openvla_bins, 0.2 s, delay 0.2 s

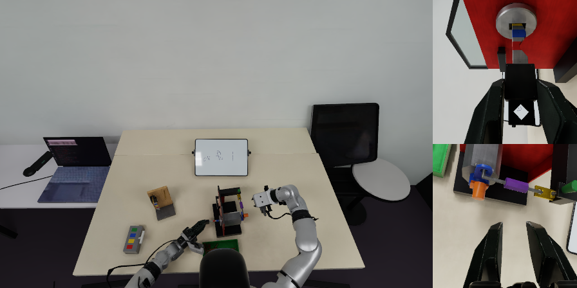R 163 247 910, -61 41 68, -27 -91 31, 23. L -53 339 921, 73 -53 43, 2 65 76, 26. Camera 1009, -2 -67 -75

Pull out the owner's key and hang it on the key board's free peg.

128 128 128 128 128 128 71 125 128 127 128 128 128 0
